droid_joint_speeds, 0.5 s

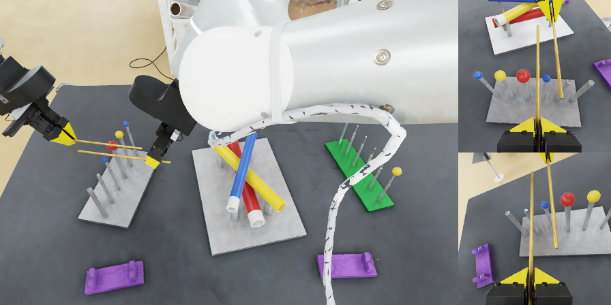R joints 37 -63 -2 88 -4 44 -30, 561 156 142, -16 52 -84, 94 -17 -29, 3. L joints 23 -26 -15 89 27 19 97, 619 332 144, -8 -47 -88, -98 18 0, 4. Camera 183 23 592, 66 -1 -75, -2 -100 -1

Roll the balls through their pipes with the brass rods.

[0.02, -0.05, -0.01, -0.03, 0.00, 0.03, 0.03, 1.00, 0.02, -0.01, 0.01, -0.03, 0.01, -0.02, 0.05, 1.00]
